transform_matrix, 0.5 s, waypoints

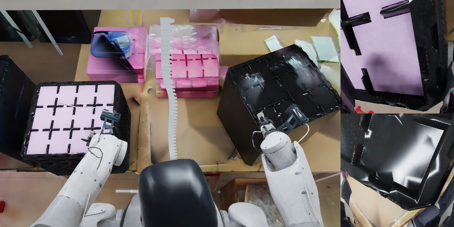R 349 -368 335, 65 -22 -72, -66 -62 -41, 112. L 301 266 288, 39 30 -87, -15 -91 -39, 112. Camera -5 -4 1216, 42 1 -91, 0 -100 -1
right matrix: 0.361 -0.664 0.655 0.349 -0.749 -0.625 -0.220 -0.368 0.555 -0.411 -0.723 0.335; gripper: 0.112
left matrix: 0.906 -0.154 0.394 0.301 -0.287 -0.908 0.304 0.266 0.311 -0.389 -0.867 0.288; gripper: 0.112

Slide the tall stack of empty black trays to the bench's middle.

right matrix: 0.360 -0.665 0.655 0.348 -0.750 -0.624 -0.221 -0.372 0.555 -0.411 -0.723 0.334; gripper: 0.107
left matrix: 0.906 -0.154 0.394 0.300 -0.287 -0.908 0.305 0.262 0.310 -0.389 -0.867 0.288; gripper: 0.108
